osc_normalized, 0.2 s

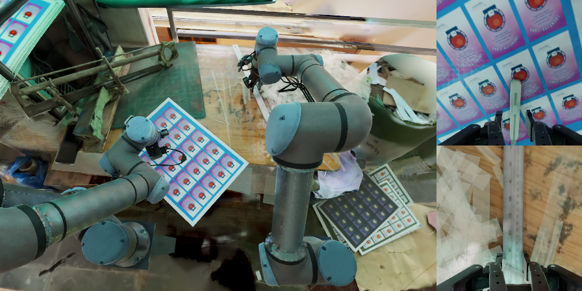R 715 -117 14, 0 0 -100, -38 93 0, 30. L 403 303 44, 30 15 -94, -45 89 0, 35. Camera 17 9 965, 38 2 -92, 8 -100 1

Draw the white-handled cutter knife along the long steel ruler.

[0.000, 0.000, 0.000, 0.000, 0.000, 0.000, 1.00, 0.013, 0.006, -0.037, 0.000, 0.000, 0.000, 0.19]
